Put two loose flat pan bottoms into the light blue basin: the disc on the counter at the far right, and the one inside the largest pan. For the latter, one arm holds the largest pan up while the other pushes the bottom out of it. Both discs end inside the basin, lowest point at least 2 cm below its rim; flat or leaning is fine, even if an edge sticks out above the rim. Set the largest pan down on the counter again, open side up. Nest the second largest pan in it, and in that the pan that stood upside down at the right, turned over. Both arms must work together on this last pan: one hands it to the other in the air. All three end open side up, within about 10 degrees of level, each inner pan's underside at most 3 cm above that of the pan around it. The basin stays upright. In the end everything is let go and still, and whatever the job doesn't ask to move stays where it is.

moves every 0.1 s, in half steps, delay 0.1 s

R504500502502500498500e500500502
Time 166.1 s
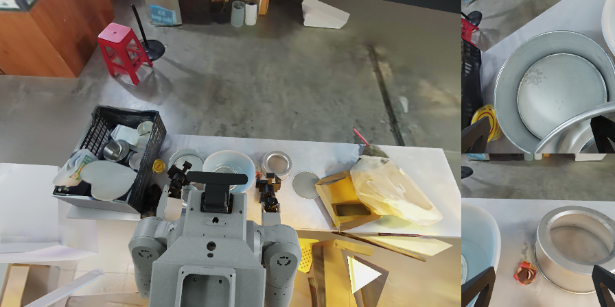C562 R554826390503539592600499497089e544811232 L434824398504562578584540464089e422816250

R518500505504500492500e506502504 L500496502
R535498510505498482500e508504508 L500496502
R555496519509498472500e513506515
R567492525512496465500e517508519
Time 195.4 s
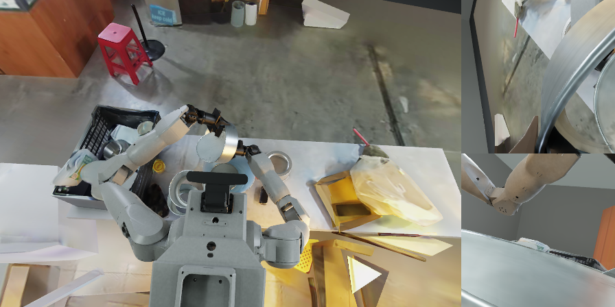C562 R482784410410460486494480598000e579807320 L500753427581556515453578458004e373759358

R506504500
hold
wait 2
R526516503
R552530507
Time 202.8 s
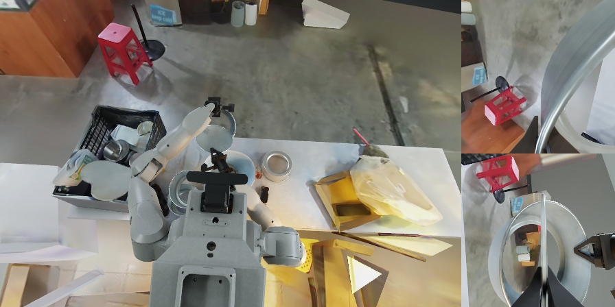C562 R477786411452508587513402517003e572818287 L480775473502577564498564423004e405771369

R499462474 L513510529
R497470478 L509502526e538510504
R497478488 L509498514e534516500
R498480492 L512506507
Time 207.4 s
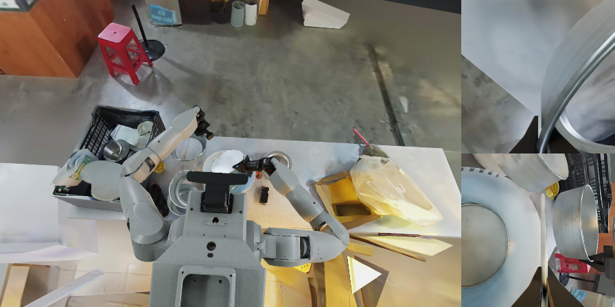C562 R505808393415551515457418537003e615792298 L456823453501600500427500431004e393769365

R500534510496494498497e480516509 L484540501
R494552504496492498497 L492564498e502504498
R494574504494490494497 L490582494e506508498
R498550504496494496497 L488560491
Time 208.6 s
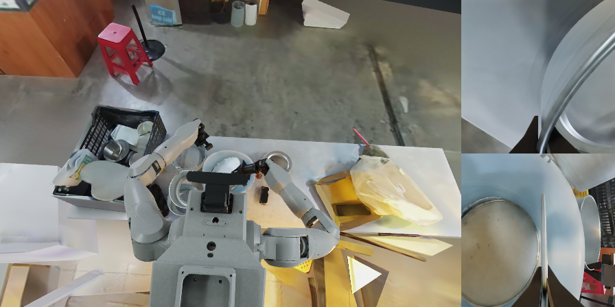C562 R504833396417555504450422537004e608797303 L454853454500600499427499432004e398775363

R498508498489500487528 L496524496
R506522498481500475518e508482540 L494514494
R510530500478500469524e502482548 L492508496498500502523
R514530507478502469515 L492506496498500502523
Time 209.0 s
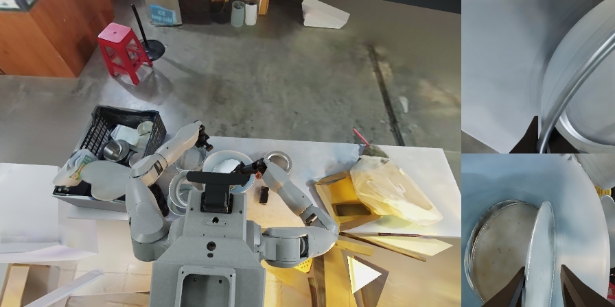C562 R503838393424564497441432543035e607796306 L454856453500600499427499432006e400776363

R517530511481502471518 L494474498500500502518
R510530508481502475511 L494444498
R498522502485502481507 L496432502
R498522502485502481507 L488426505
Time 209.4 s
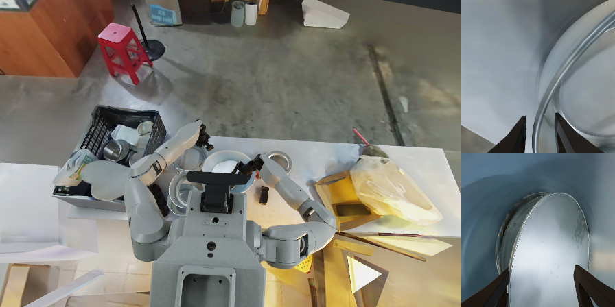C562 R507844394438578488429452552056e606795314 L455850452499600498426498433025e398775363

R502524502483500479507 L486428497504498502500
R504522504485500479500 L490434490
R498510506489502485517 L491438480506498500500
R498502504489502488517 L491434476510498500500
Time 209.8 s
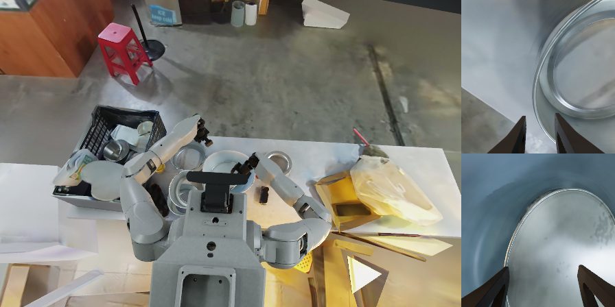C562 R507849393449584480424467556066e602796319 L455836452499600501426500433025e392771363

R500500502492500490510 L487448477508500500500
R500472504496500494496 L483470485506498500500
R500442504498502498495 L488482491e474478497
R498432506 L490488490e478476499
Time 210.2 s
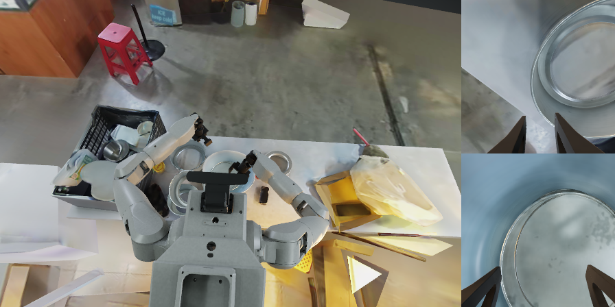C562 R506847393453585476422474557076e600795322 L454827448500600506426504432025e386768361

R502428510502500502475 L492488496
R506428506504500504475 L492492502
R506450502504502504487 L492500500
R508454498508500510500 L494504498
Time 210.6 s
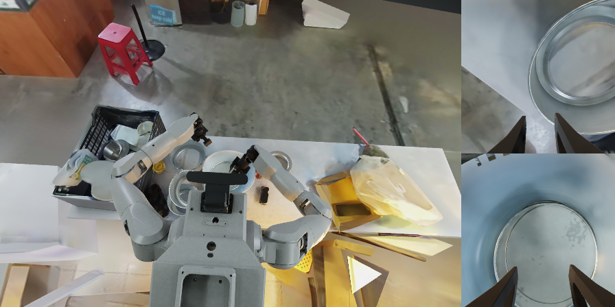C562 R505832394450584478423469556047e603792323 L454825447500600506426504432025e383766362

R512454495513500517500 L494504498
R514466495509500512500 L494504498e490484504
R515478489506500510500 L496502500e490480506
R510480490509500514500 L494496504
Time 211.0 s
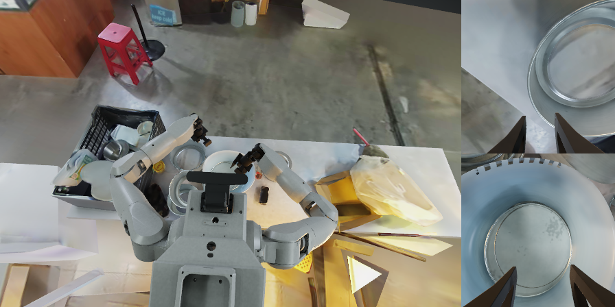C562 R507823395443581486427458554048e608790320 L454826447500600506427504432025e383765362

R505472488511500515500 L498492506
R514488491504500506500
R512492495502500506500 L500506496
R508488498504500508500 L500504498
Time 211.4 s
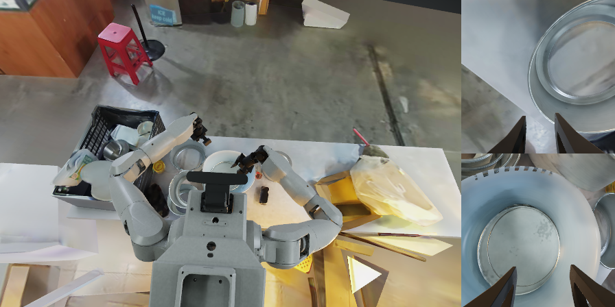C562 R507818394436576490431448550048e611789316 L453825448500600507427504432025e382763362

R508488496504502508500
R508490494504500506500 Le494484504
R508490494502500506500 Le494482506
R506490494502500506500 L498496502
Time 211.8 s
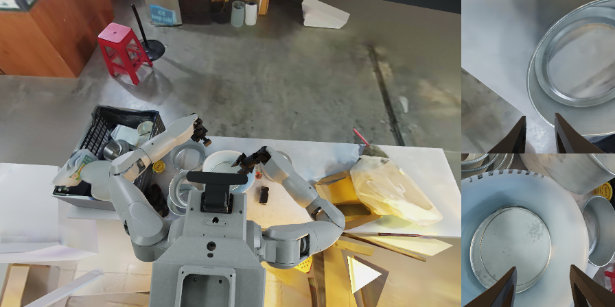C562 R507815394431572493434442548048e613788314 L453826447500600506427504432025e382762363

R506490496504500506500 L500496504
R506498498
R506504498 L500504498
R504506498
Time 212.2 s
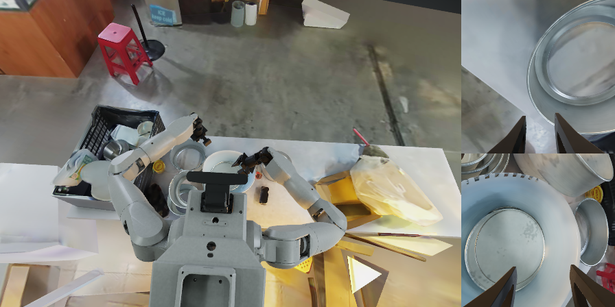C562 R508813393429570495436438546048e615788312 L453825447500600506427504432025e382761363

R504504498
R504504500
R504504500
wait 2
R526502503496506492500 L497486474500494492511
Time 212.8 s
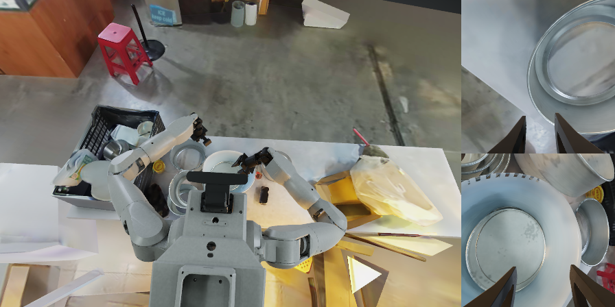C562 R508813393429570495436439547048e615787312 L453825447500600506427504432025e381761363

R550506506493512484500 L491472446497488484511
R567506511495516478500 L481464431493486480506
R542502508497510486500 L476484457495490488500
R538502506497510488500 L480488455495490488500
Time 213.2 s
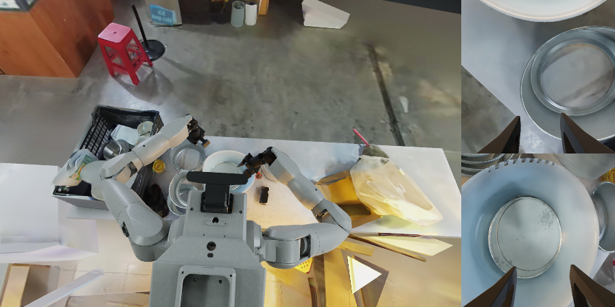C562 R517815394436577497434447554048e619784310 L452819439510599505433510427035e373760357

R550504508495514484500 L489478444495488484500
R560504507493514480500 L492468426493488478500
R544500508497510486500 L480482457495492488500
R543500510497510488500e510492494 L476488457495490488500
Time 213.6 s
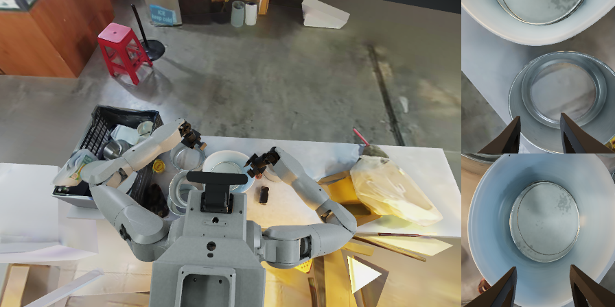C562 R526817394444583498434456561048e622781309 L451814429521598502440515421035e364759349

R553502509495514484500e512490491 L483484445495486484500
R561506509495516480500 L488482424493486480500
R564512505493516480500 L470488427493484482500
R568510507493516478500 L470492427493484480500
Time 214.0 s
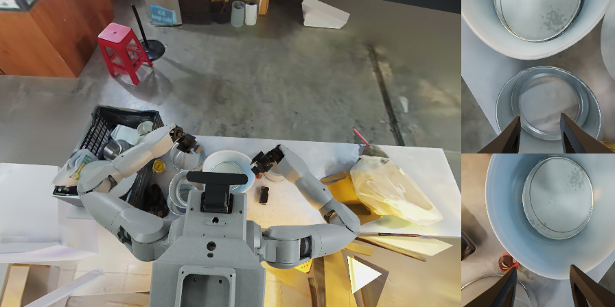C562 R536816397453588501435465568048e625778308 L449809418533594502450519416035e355757339

R565506509495516480500 L472494427491486480500
R565506511495516480500 L472498425491486480500
R567506511493516480500 L470500425493484480500
R565506511495516480500 L470500427493486482500
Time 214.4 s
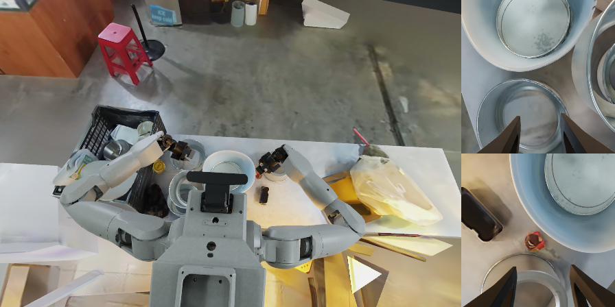C562 R549819397466594501439477576048e628775307 L445807406547588502462522410035e345752326

R567514511495516480500 L481516437491488486500e469478435
R569524509493516478500 L495526448493490488500e482492451
R561526509493514480500 L508532456495492488500
R557532509495514482500 L506526462494498492500
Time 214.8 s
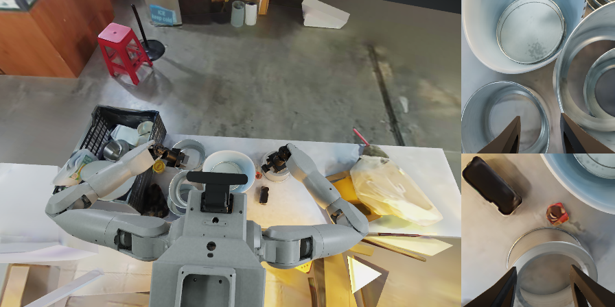C562 R562823399480598499445489583048e630772307 L442808396556583505474523406035e339747315

R559536511495516482500e506486506 L499510486
R556540507495514482500e506486508 L500500500
R541522510497510488500 L500496504
R531512513500508492500
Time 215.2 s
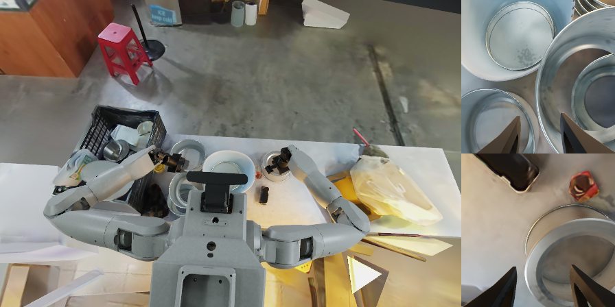C562 R572831399492600496452499588048e631770307 L443811392557582503474521406035e338747312

R527514511500508492500
R528518507498508490500
R524518503498506492500e504488510
R516514505498504494500e506486510
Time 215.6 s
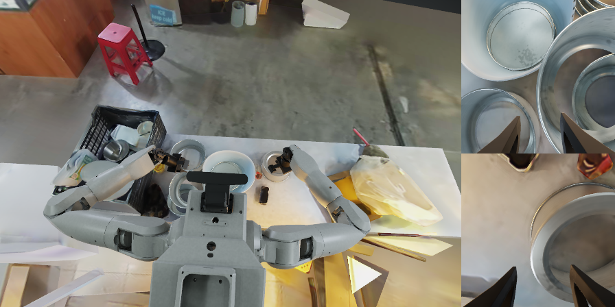C562 R578834400497600495457503590048e631770308 L442811392557582503474521406035e338747312

R514504509
R517498513502504496500
R514504507500504496500
R512508503500504496500
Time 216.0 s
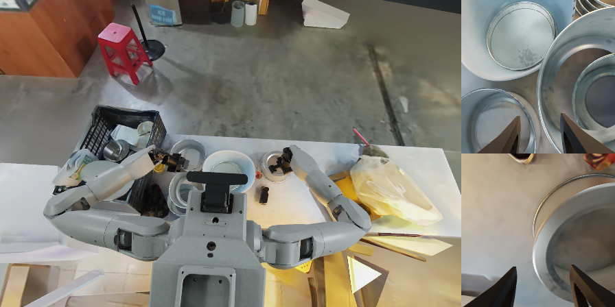C562 R581836401500600495458505591048e631769309 L442811392557582503474521406035e338747312

R512510503500504496500
R506504502e504490506
Re504490508
R500496506
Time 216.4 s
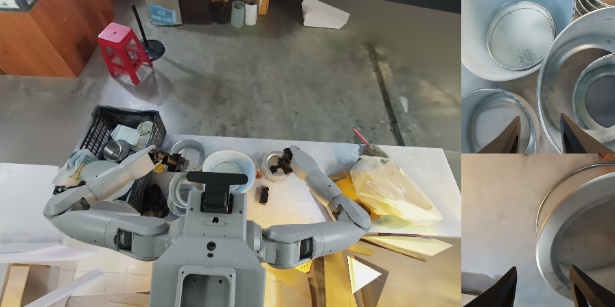C562 R582839400502600493460507591048e631768309 L442811392557582503474521406035e338747312

R502492510
R500494506
R498496504
hold
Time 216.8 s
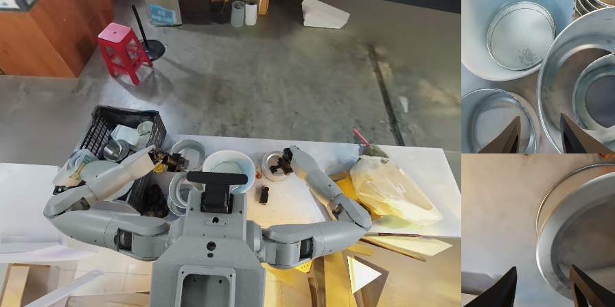C562 R583838401502600494460507591048e632768309 L442811392557582503474522406035e338747312

hold
hold
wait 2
R502530500 L514522499500500504500
R502560502 L526544501498500506500
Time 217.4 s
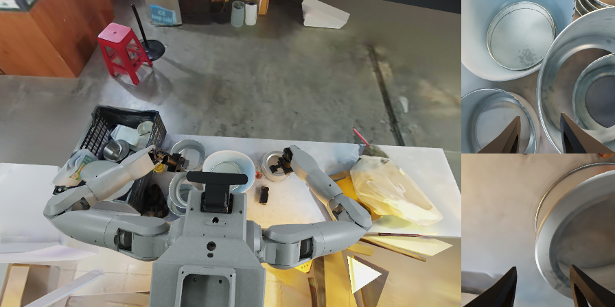C562 R583838402502600495460506592048e631768310 L442811392557582503474522406035e339748313

R506562498 L532544498
R496568490 L538544494
R494570492 L534546498
R496548496 L520534501
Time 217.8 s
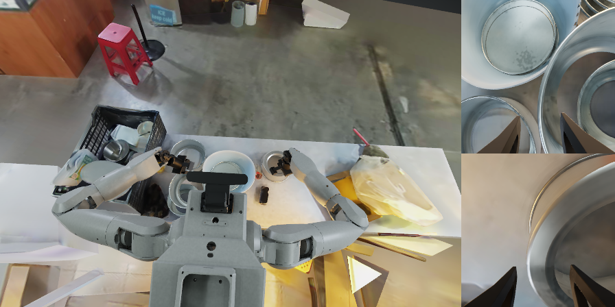C562 R584848403502600496461505592048e629771310 L448818393556583503473521406035e342754316

R496522492 L512516497
R496504494498498500460 L504502498500500502465
R498500498498500500460 L500500498500500502465
R498502498500500500464 L500500500500500502479
